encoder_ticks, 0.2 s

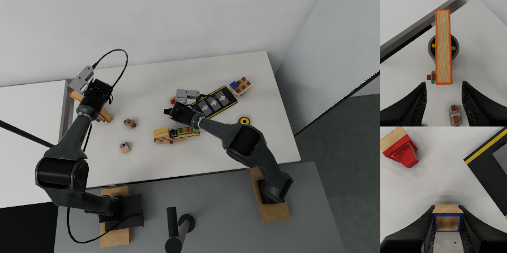R joints 47 124 -93 -15 58 65, 359 8 25, 24 -7 -97, -21 -98 2, 31. L joints -15 94 -76 33 65 -78, 375 337 182, 30 42 -85, 81 -58 0, 49. Camera -46 -5 908, 37 -2 -93, -9 -100 -2
2577,3464,988,1881,2703,2782,31,1879,3123,1183,2419,2792,1158,49

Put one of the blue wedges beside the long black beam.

2576,3461,997,1878,2685,2794,0,1879,3123,1183,2419,2792,1158,49
